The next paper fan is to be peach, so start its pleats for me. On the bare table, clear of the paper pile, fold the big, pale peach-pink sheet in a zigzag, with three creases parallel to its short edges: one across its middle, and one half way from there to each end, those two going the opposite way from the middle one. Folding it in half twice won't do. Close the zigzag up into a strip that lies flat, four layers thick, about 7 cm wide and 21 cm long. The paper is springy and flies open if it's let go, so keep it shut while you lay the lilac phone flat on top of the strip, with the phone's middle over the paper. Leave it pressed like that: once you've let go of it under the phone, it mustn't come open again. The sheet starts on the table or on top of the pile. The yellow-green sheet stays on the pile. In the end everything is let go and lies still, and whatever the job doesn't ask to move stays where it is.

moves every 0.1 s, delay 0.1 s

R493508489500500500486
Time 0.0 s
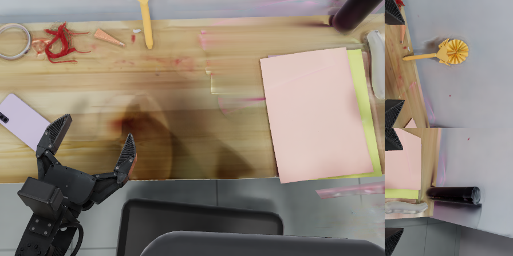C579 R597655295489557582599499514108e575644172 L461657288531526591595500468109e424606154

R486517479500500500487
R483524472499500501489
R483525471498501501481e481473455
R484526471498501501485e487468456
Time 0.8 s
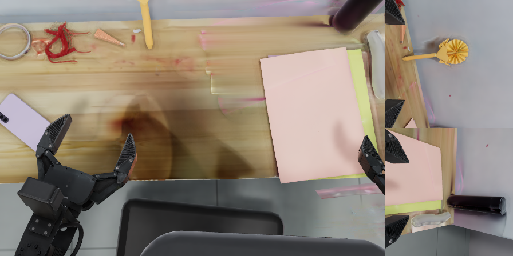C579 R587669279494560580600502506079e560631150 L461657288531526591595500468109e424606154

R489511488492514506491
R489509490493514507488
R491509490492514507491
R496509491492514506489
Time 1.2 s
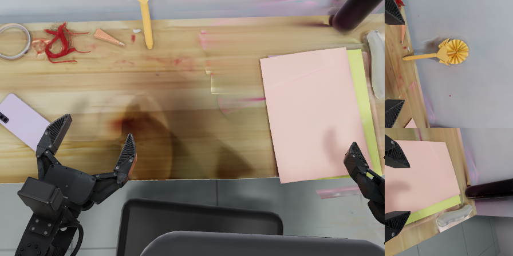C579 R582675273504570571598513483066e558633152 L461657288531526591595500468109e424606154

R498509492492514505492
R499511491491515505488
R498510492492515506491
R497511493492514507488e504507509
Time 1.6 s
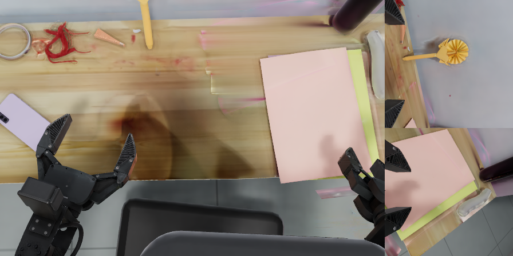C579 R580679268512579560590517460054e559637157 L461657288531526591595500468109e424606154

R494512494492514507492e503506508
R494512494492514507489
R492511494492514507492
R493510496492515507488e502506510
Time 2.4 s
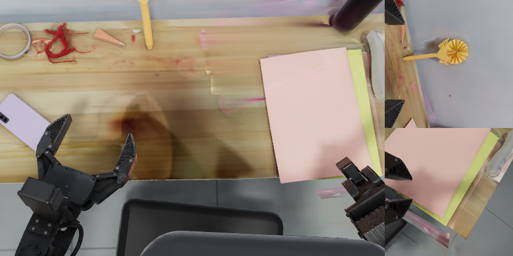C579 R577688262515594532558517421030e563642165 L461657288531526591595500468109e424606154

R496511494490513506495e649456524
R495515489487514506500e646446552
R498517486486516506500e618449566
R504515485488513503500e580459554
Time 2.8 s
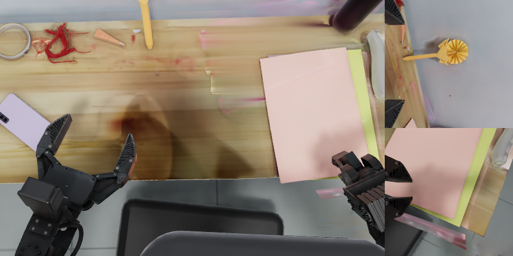C579 R573690264509597523542518411024e595634170 L461657288531526591595500468109e424606154

R509513487489512502500e551470546
R505508495492509502500
R500504501495508503500
R499505501495509504500e509495522
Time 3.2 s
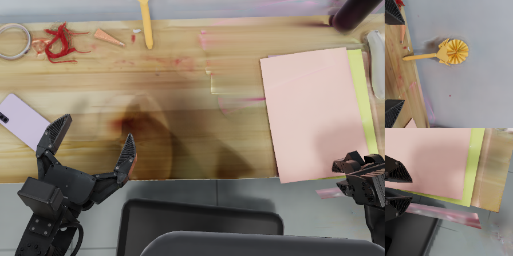C579 R574695259506599508526507404024e615624186 L461657288531526591595500468109e424606154

R500506500494511504500e509495522
R501504502495509503500
R501502502497504502500
hold
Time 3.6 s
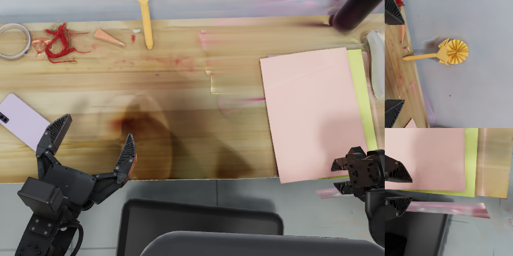C579 R574697259500600500512500401024e618623192 L461657288531526591595500468109e424606154

hold
hold
hold
R497505498
R495510496
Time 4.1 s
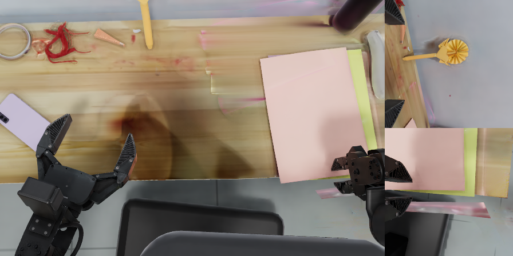C579 R574698259500600500512500401024e618623192 L461657288531526591595500468109e424606154

R495511494
R497507495e507492509
R499506497e510490512
R501505500
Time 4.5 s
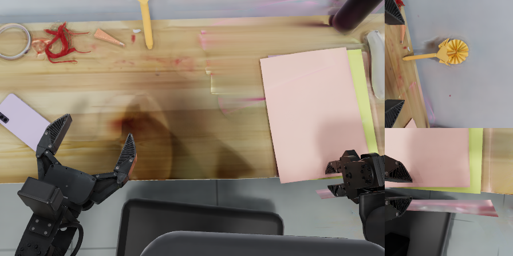C579 R572701258500600500512500401024e618623193 L461657288531526591595500468109e424606154

R500507499
R500507499
R499507499e505494509
R499507499e506493511
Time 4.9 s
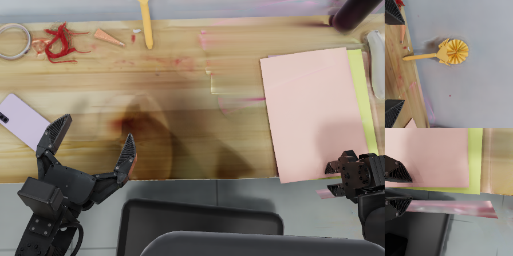C579 R572703258500600500512500401024e619622194 L461657288531526591595500468109e424606154

R502503500
hold
hold
hold
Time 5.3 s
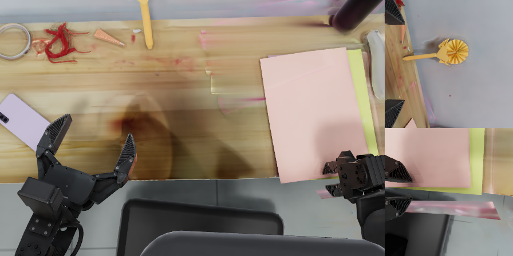C579 R572705258500600500512500401024e620621197 L461657288531526591595500468109e424606154

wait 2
R500501500
R500503500
R500504500
R499504499
R498505499e503496508
R498505499e504495509
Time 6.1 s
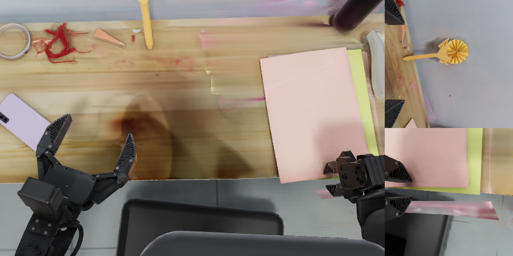C579 R573706258500600500512500401024e620621197 L461657288531526591595500468109e424606154

R501503501
R501504500
R500505500
R499505499
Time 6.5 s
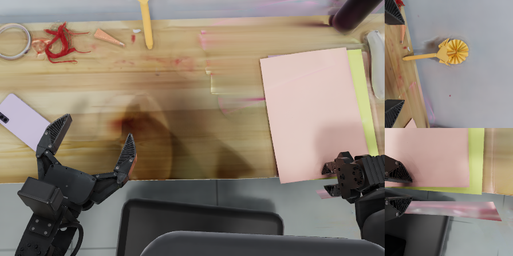C579 R573708258500600500512500401024e621620199 L461657288531526591595500468109e424606154

R498505499e501498506
R498505499e502497507
R500500500
hold
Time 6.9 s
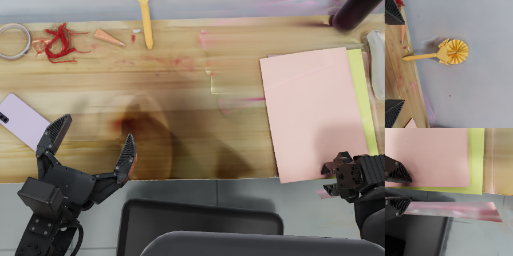C579 R573709258500600500512500401023e621619200 L461657288531526591595500468109e424606154

hold
R500499499
R500498499
hold
R499498499
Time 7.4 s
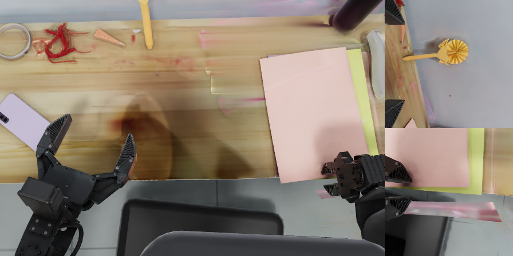C579 R573708258500600500512500401023e622619201 L461657288531526591595500468109e424606154

R499498499
R500498496
R501499493
R501500490
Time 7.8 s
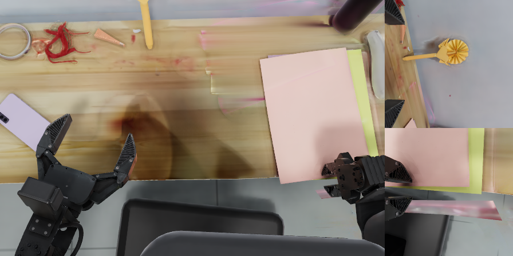C579 R573708257500600500512500401023e622618200 L461657288531526591595500468109e424606154

R501500490
R501500490e505491500
R501500490e505491501
R501499491
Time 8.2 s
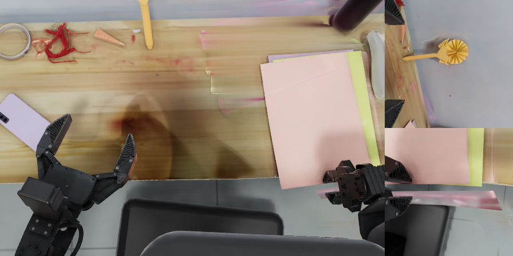C579 R573708253500600500512500401023e624615199 L461657288531526591595500468109e424606154

R501499491
R500500492
R500501495
R499492498
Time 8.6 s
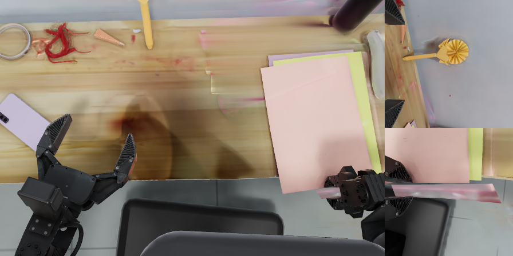C579 R574708251500600500512500401023e625613199 L461657288531526591595500468109e424606154

R499484499
R500488501
R500495503
R500499501
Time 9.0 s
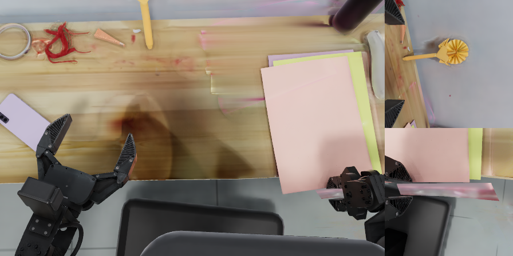C579 R574704250500600499512499401023e626612199 L461657288531526591595500468109e424606154

hold
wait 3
R497500509
R496501516
R496501514
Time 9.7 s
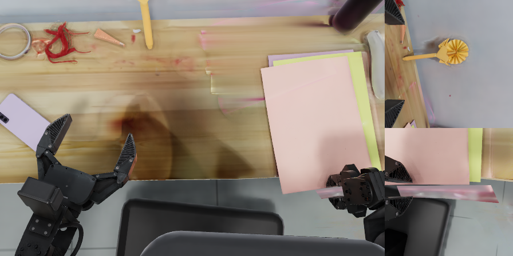C579 R573704252500600499512499401023e625613200 L461657288531526591595500468109e424606154

R498505506
R499509501
R500510500
R500508499
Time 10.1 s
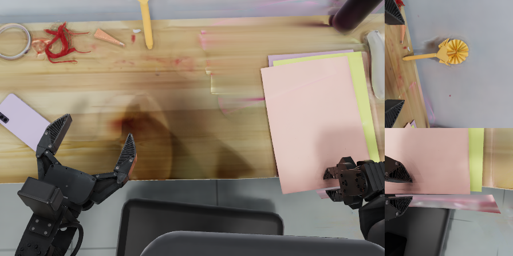C579 R573706255500600500512500401023e624615201 L461657288531526591595500468109e424606154

R499505498500500500477
R499503497500500500477
R499502497500500500485e501499504
R499501498499500500492e501498505
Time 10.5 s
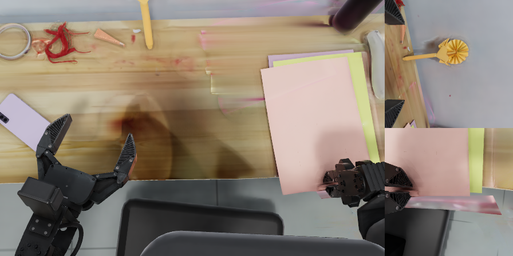C579 R573708255500600501512501401009e623616201 L461657288531526591595500468109e424606154

R500500500499499499492
R501500500500500499492
hold
hold
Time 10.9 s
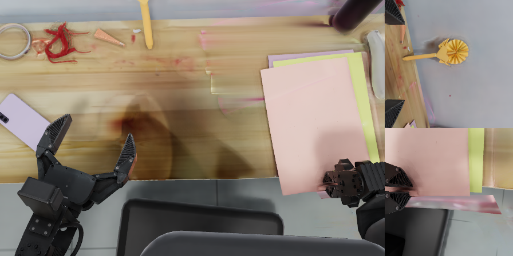C579 R573708255501600500512500401009e624616202 L461657288531526591595500468109e424606154

R499493499
R500486500
R501489502
R502496502
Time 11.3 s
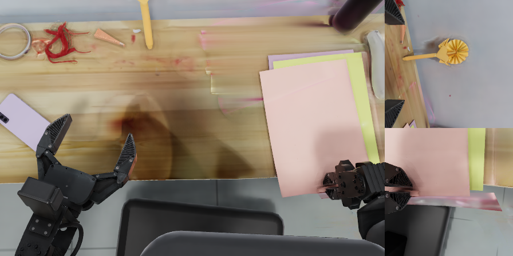C579 R572705254501600500512499401009e624615202 L461657288531526591595500468109e424606154

R501499502
hold
hold
hold
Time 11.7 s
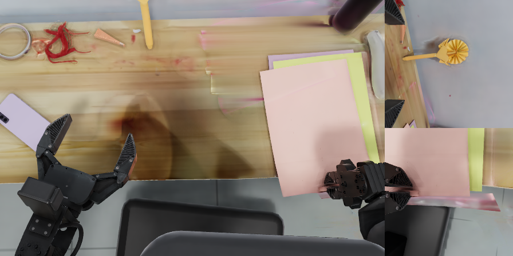C579 R572704255501600500512500401009e624615202 L461657288531526591595500468109e424606154

hold
hold
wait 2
R493488501 L490503507497499500486
R486476502 L480505513495499500486
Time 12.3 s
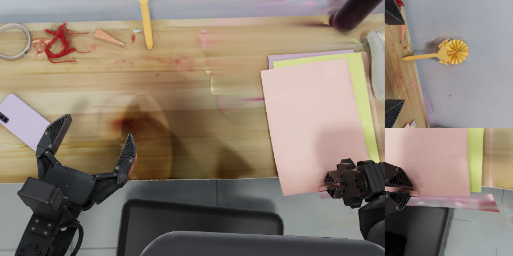C579 R572703255502600500512499401009e624615203 L460658289530528591595500468108e423606154

R481480505501491501492 L483503513492498502481e470504514
R481490505501482501492 L489504510488496502487e466502516
R483494506500480501492 L498503507487498502485
R482495508500481500492e499498517 L497505508488497502490
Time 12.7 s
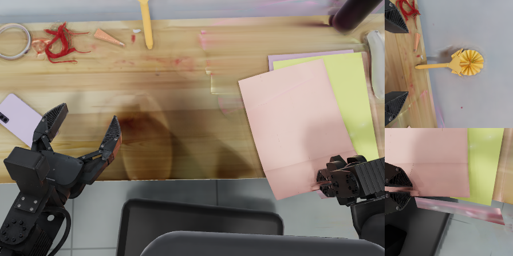C579 R566697256501600500528500404009e623616206 L454662293526543587596496473089e415609159

R481497510500481500492e497501521 L497505508489497501486
R479498511500480500492 L498506508488497501489e488532529
R479499513501481500492 L499506509488496502485e489539536
R478501515501481500492 L500506509489497503489
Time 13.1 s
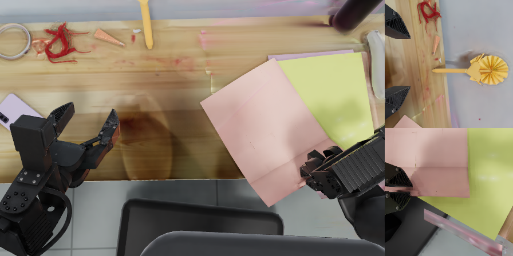C579 R558696260501600500554499416009e622617213 L453668293520561577598493480075e413621168

R479502516500481500492 L502507510489497502486
R478502517500481500492e491501529 L502508511489496501490
R479503519501481500492e490499532 L501509512490496501486e527545557
R479503522501480500492 L502510511489496500489e506527554
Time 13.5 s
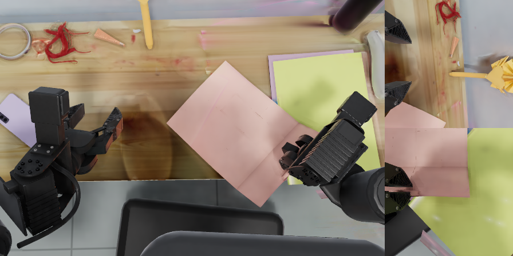C579 R549697266501600500575499434009e618620223 L454673294514576564599493486061e421641187

R480504523500481500492 L501516507487496501485
R480504524500481500492 L505519505486496501489
R481505524501481500492 L507520503485497500485e458491536
R481506525501481501492e485490535 L508521501485497501489e448481536
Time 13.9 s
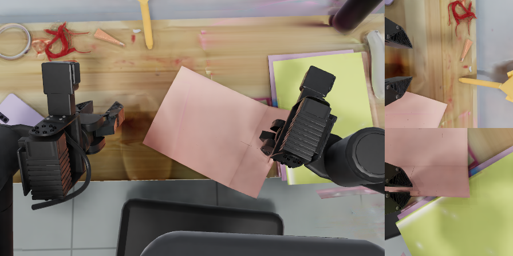C579 R541699275501600500591499458009e612620234 L455679296509586550600493494046e417645205

R483506525500481501492e484486536 L505521499485497502485
R488505528501480499492 L506520498485498502489
R488506527501481499492 L503519499486497502491e462470546
R488507525500481500492 L503519500487497502495
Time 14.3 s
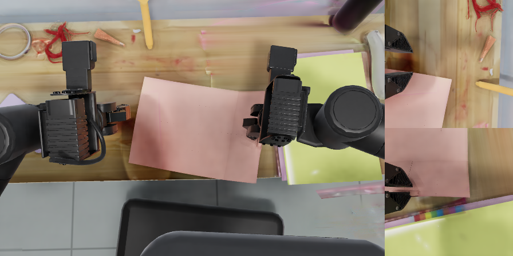C579 R534702285500600501599500486009e605617247 L458687296506595530600494501032e399636222

R489508525500484500492e479488527 L502518500487498502500
R492507523500489500492e481488524 L502515501488498502500e490482537
R496505517500492499492 L500510502492498502500e493485528
R498505513500497499492 L500507502494498501500
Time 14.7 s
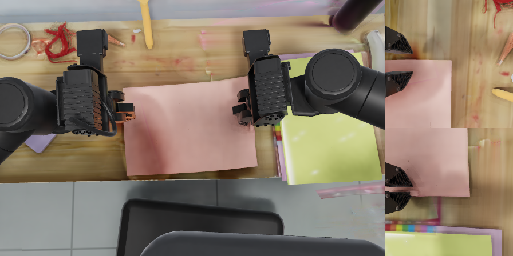C579 R531706294500600500600500507009e598613257 L459694295502599513600497506030e394629237

R498505511 L500506500495498501500
R499505510 L500505501496499501500e498492513
R499504508 L500504500497500500500e496490513
R499503506 L498503501497499501500
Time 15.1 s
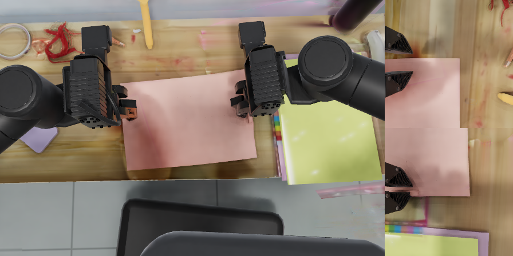C579 R530708299501600500600499508009e594613260 L459696295501600506600498507030e394626242

R498503505 L499504500497499501500
R499503505 L501504501498499500500e497491511
R499503505 L500503500497499500500e495487513
R499503504 L497502501
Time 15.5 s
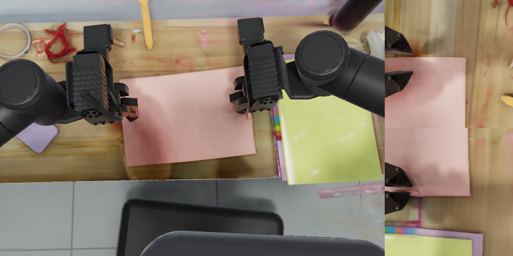C579 R530709301501600500600499508009e592613261 L460698295501600502600499509030e393624246

R499501502
hold
hold
hold
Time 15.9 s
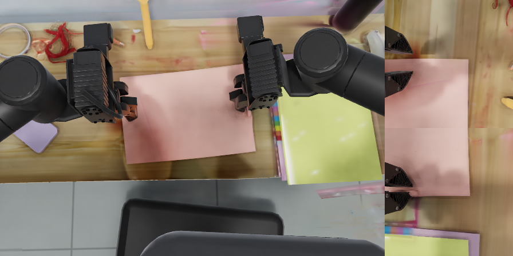C579 R530709302501600501600499508009e592613261 L459698295500600501600499509030e393623247

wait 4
L500508499
L500514498
L501516495
L501509496e497492507
L501507497e496490509
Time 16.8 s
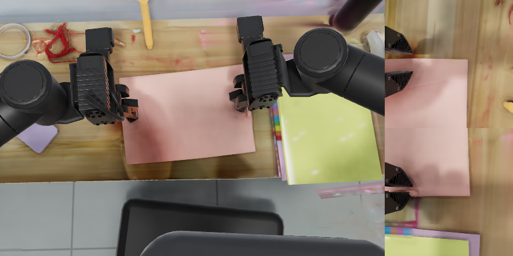C579 R530709302501600500600499508009e592613261 L459703295501600501600499510030e393624247

L499506501
L501508499
L501508499
L501508498e499496505
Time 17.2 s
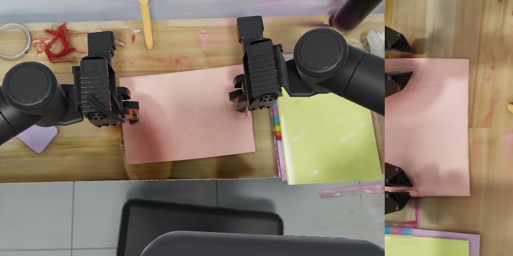C579 R530709302501600500600499508009e592613261 L459706295500600501600500510030e393621249

L500508498e499495506
L499505500
hold
hold
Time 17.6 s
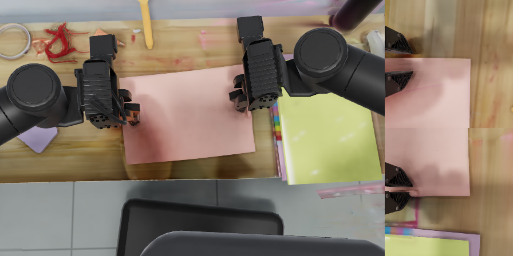C579 R530709302501600500600499508009e592613261 L459708295500600501600500509030e393621250

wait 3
L500501500
L500503500
L500504500
L500504499
L500505499
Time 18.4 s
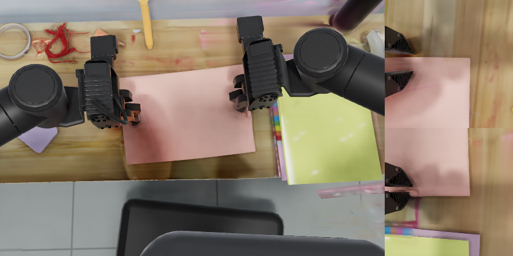C579 R530709302501600500600499508009e592613261 L459709295500600501600500510030e393621250

L500500500
L500500500
L500500499
L499499499
L499498499
L500498499
hold
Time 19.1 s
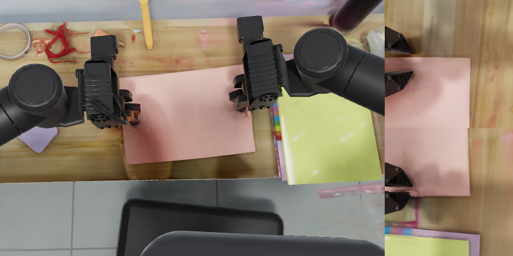C579 R530709302501600500600499508009e592613261 L459709295500600501600500509029e393621250

L500498499
L500497499
L500498500500500500471
L501499500500500500471
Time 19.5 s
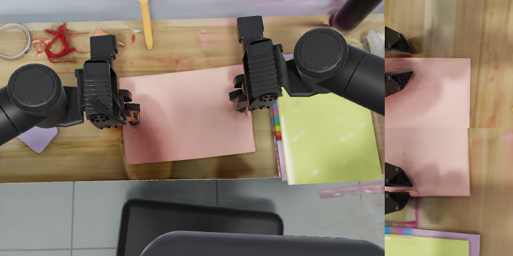C579 R530709302501600500600499508009e592613261 L459709295500600501600500509025e393621250

L501499500500500500481
L501499500500500499492
L501499500500500499492
L500500500500500500492
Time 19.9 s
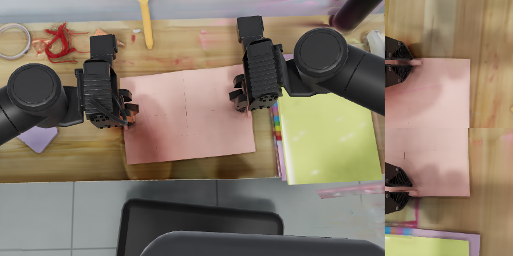C579 R530709302501600500600499508009e592613261 L459708295501600501600499510009e393621250

hold
hold
hold
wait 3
R500495500 L499495499
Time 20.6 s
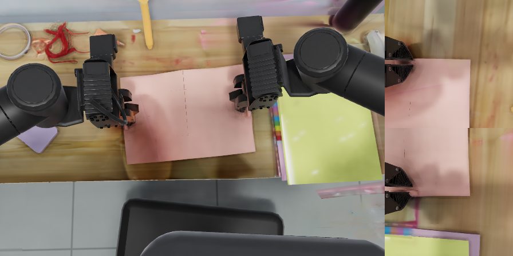C579 R530709302501600500600499508009e592612261 L459708295501600501600499510009e392620250

R499490499 L498489499
R499487501 L499486501
R499486501 L501486502
R497489501 L504488503
